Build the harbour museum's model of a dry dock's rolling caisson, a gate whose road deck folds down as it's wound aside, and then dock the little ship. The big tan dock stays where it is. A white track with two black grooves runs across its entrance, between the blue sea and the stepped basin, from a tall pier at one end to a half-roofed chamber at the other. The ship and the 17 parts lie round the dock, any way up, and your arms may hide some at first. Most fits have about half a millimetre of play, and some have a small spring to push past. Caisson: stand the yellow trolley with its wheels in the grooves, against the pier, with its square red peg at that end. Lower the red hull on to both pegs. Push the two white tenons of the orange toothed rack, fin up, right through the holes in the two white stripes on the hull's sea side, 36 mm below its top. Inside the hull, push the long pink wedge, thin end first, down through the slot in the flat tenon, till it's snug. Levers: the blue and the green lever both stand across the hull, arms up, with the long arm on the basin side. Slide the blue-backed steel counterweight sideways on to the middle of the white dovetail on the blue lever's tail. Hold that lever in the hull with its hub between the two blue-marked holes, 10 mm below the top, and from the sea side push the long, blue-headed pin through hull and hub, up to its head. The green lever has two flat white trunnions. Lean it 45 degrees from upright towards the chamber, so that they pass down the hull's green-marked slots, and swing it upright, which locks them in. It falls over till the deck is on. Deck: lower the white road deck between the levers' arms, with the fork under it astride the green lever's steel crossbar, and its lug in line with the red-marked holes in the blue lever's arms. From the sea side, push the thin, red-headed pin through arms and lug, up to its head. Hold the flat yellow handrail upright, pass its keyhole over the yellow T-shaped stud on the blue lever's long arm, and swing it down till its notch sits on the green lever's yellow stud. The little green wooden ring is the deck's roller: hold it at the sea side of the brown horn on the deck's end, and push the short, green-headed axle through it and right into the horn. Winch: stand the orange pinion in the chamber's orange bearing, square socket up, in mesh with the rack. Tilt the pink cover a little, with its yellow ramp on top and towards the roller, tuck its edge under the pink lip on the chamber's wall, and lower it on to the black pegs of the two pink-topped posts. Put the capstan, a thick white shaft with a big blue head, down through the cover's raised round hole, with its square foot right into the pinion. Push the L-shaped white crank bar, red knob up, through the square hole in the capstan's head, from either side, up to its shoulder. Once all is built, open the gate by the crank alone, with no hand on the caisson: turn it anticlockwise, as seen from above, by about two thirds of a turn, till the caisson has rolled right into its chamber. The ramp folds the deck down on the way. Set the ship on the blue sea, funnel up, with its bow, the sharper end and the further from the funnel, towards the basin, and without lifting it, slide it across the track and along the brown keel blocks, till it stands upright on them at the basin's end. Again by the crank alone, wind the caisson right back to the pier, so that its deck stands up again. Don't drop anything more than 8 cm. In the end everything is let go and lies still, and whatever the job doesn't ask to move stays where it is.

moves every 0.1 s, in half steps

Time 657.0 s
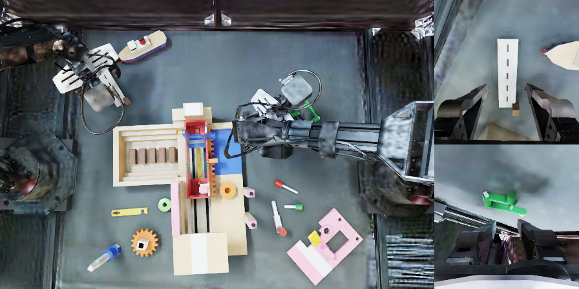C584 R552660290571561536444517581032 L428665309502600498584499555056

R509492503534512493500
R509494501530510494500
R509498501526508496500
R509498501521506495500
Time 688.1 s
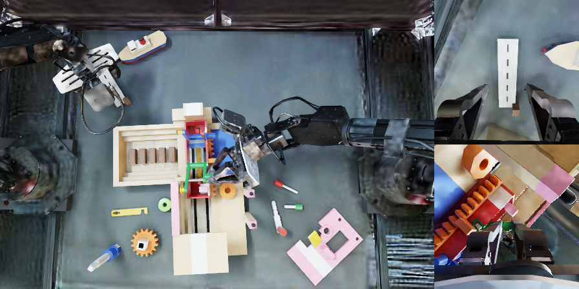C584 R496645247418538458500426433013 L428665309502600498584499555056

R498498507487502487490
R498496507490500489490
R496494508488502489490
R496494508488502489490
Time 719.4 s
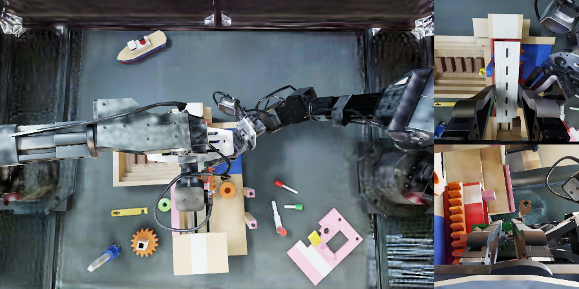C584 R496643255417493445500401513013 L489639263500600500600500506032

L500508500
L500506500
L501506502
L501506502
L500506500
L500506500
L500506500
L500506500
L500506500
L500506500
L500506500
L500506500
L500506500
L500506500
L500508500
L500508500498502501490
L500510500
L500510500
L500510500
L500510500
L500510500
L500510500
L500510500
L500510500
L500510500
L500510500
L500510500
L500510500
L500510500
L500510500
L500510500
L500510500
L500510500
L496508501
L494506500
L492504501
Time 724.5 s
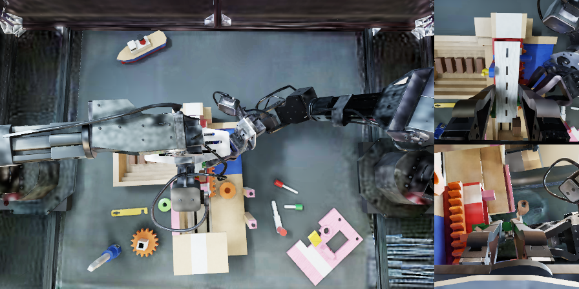C584 R496643255417493445500401513013 L488640262501600500600499506031

L494506502
L494506502
L494506502
L494506502
L494506502
L494506502
L494506502
L496506501
L494506500
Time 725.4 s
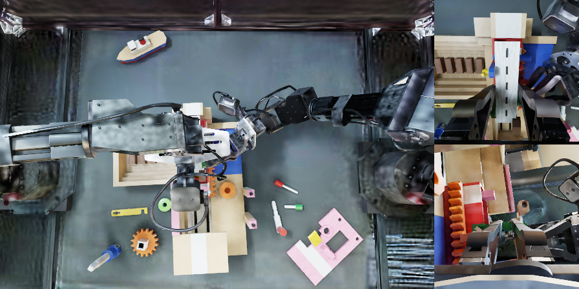C584 R496643255417493445500401513013 L488640262502600500600498506031

L496506499
L496506499
L496506499
L496506499
L496506499
L496506501
L496506501
L496506501
L496506501
L496508501
L498508501
L498508501
L500508500
L501508502
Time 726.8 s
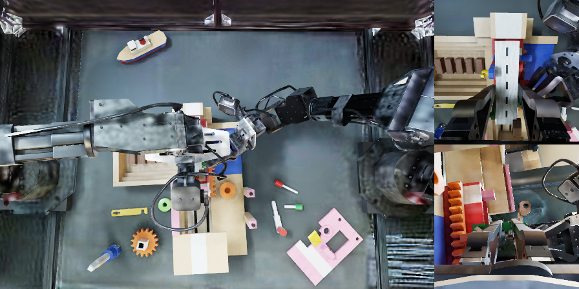C584 R496643255417493445500401513013 L488641263501600499600499506031

L501506502
hold
hold
hold
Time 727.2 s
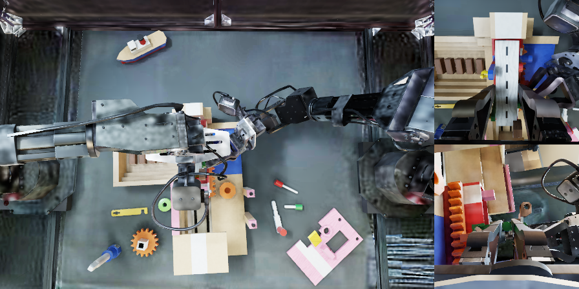C584 R496643255417493445500401513013 L488641263501600499600499505031

hold
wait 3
L501500502
L500504500
hold
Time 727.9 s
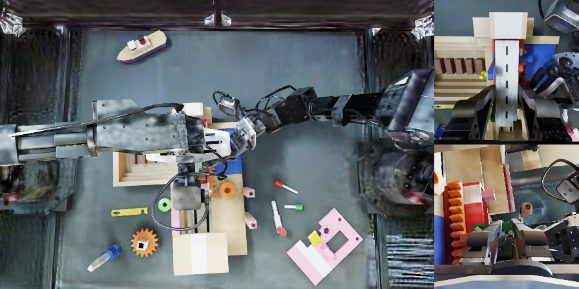C584 R496643255417493445500401513013 L488642263500600499600500505031

L502504499
L503502501
hold
hold
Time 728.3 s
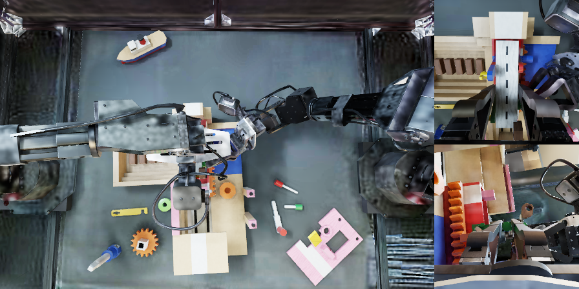C584 R496643255417493445500401513013 L488642263500600499600500505031

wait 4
L502496499
L501492502
L501488502
L503482501
L503478501
L503472501
L503470503
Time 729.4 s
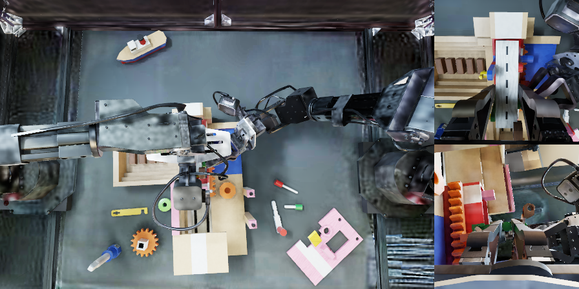C584 R496643255417493445500401513013 L488641263499600499600501505031

L503470503
L503470503
L503468503
L503468503
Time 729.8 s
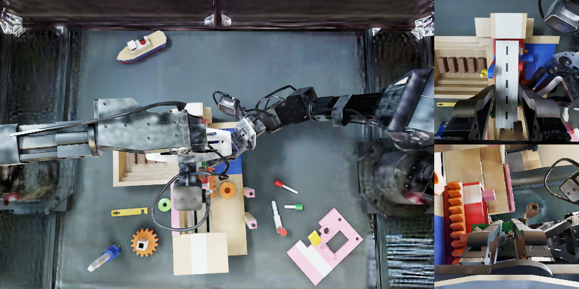C584 R496643255417493445500401513013 L488640263498600499600502505031

L503468503
L506470504
L508472504
L509476503502500493490
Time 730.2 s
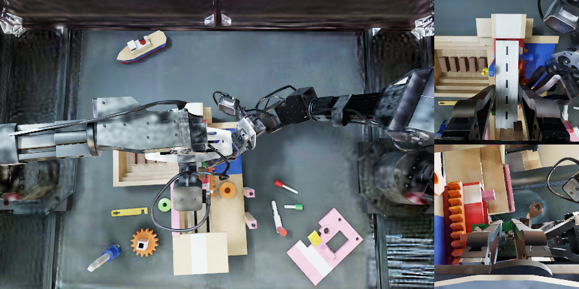C584 R496643255417493445500401513013 L488639263498600499600502505031

L511478503502498493490
L511480503500498494490
L509478503500500494490
L509478503500500494490
L511478503502498493490
L509480503502498493490
L511480503500500494490
L509480501500500494490
L511480503500500494490
L509480501500498494490
L509480501500498494490
L509480501500500494490
L509480501500500494490
L509480501500500494490
L509480501500498494490
L511480503500498494490
L511484503500500494490
L509488501500500494490
L509490503500498494490
L509492501
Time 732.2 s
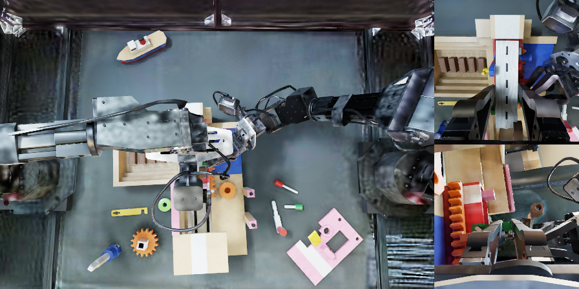C584 R496643255417493445500401513013 L488638263498600499600502505031

L507494502
L505496503
L505494503
L506494500
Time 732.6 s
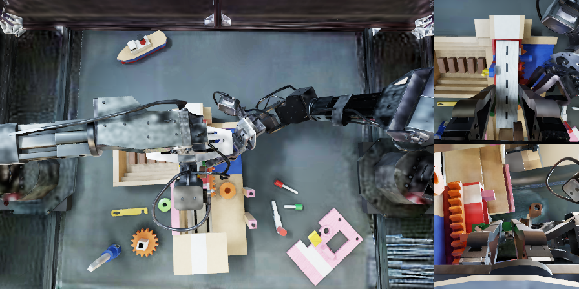C584 R496643255417493445500401513013 L488639263499600499600501505031

L507494502
L506494500
L506494500
L504494501
